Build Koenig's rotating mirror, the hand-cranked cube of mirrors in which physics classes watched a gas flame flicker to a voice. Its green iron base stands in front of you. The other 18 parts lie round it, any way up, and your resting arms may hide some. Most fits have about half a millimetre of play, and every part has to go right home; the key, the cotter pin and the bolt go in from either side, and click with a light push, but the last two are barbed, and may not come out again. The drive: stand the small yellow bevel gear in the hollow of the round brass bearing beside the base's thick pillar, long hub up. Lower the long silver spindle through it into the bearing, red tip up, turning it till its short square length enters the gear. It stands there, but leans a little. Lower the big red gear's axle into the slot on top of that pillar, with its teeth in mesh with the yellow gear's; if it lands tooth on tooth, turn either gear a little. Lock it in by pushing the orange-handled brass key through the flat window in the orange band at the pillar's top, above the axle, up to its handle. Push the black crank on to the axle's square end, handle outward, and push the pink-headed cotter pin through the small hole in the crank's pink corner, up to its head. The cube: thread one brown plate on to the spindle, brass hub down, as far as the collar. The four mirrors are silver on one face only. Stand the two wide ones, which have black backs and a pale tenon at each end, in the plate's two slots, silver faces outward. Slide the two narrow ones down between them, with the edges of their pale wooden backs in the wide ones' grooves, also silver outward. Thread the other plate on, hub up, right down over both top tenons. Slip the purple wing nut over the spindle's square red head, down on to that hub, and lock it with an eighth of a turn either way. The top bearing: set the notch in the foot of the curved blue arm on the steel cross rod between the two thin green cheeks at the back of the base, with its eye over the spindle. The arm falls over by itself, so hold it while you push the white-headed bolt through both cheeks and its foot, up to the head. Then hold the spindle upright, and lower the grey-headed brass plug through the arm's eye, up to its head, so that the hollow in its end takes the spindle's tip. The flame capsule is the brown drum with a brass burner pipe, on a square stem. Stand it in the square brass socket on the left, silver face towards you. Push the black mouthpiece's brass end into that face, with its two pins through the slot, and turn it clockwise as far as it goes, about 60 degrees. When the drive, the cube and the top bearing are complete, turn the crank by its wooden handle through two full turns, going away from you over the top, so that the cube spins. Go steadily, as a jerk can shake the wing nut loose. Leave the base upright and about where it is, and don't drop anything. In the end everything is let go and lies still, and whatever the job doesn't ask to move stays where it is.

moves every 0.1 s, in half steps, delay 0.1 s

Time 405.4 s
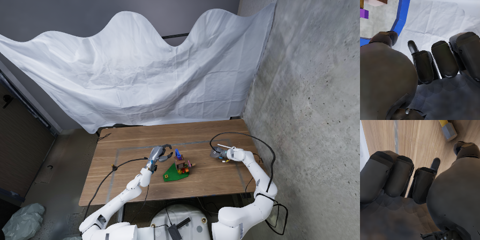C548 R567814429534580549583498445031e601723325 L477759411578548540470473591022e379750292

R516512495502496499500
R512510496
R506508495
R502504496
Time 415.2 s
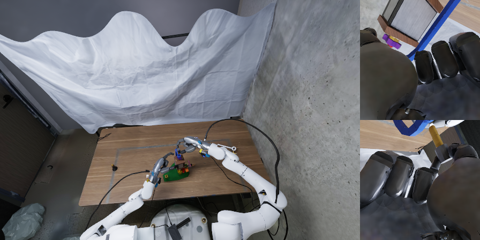C548 R490737399433571478531499405017e607722314 L482770396591528530468500595082e382755281

L514508501
L511508501
L513510503
L510508502
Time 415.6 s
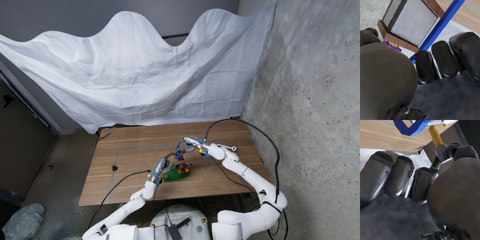C548 R490737399433571478531499405017e607722314 L484772396591528530469500595079e384757282

L506504501
L506504501
L504502499500500500481
L502500499500500500481
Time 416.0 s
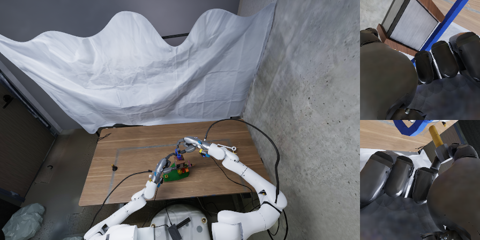C548 R490737399433571478531499405017e607722314 L485773397591528530469500595073e385758283

L500498500500500500493
hold
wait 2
L500498497503500500500
L501498494
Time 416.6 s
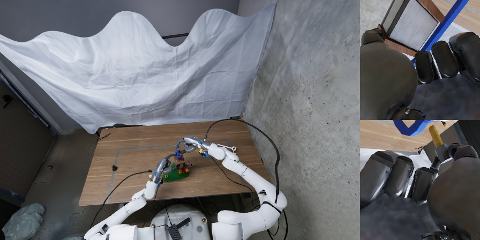C548 R490737399433571478531499405017e607722314 L486773397591528530469500595064e385758283

L501500492504500499500
L501502489504500499500
L501502492
L501502494
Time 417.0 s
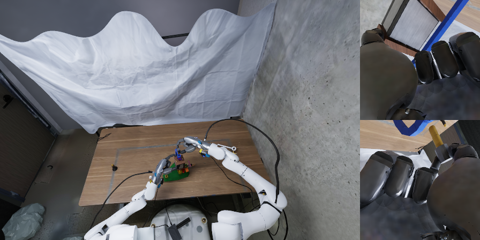C548 R490737399433571478531499405017e607722314 L486773396591527531469497595064e385758282

hold
hold
hold
hold
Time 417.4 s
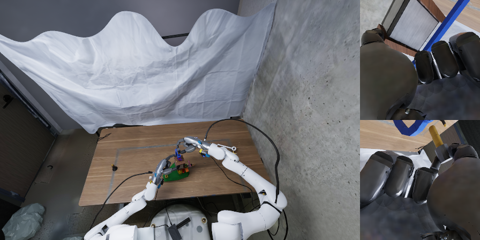C548 R490737399433571478531499405017e607722314 L486773395591527531469497595064e385758282

hold
R500502497
R501504494502498499490
R500508490
R500510487
R501508492e497518493
R499508496e493524495
